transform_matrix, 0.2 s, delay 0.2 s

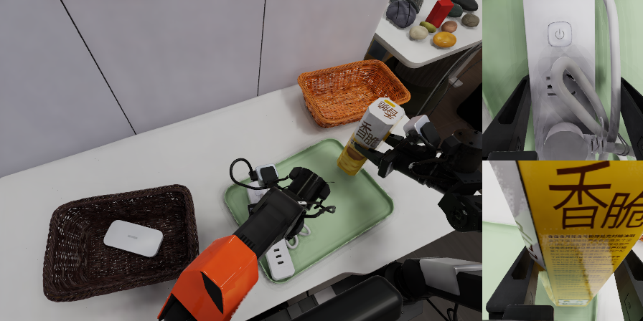R 297 -334 160, 92 27 -29, 28 -96 0, 53. L 280 -85 28, 46 -9 -88, -18 -98 0, 67. Camera 80 68 666, 47 -20 -86, -39 -92 0
right matrix: 0.275 0.279 0.920 0.297 0.077 -0.960 0.268 -0.334 0.958 -0.003 -0.285 0.160; gripper: 0.053
left matrix: 0.866 -0.185 0.465 0.280 -0.163 -0.983 -0.088 -0.085 0.473 0.000 -0.881 0.028; gripper: 0.067

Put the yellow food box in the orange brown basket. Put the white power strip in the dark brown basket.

right matrix: 0.277 0.279 0.920 0.297 0.076 -0.960 0.268 -0.334 0.958 -0.004 -0.287 0.160; gripper: 0.035
left matrix: 0.868 -0.188 0.459 0.279 -0.166 -0.982 -0.088 -0.085 0.467 0.001 -0.884 0.028; gripper: 0.050
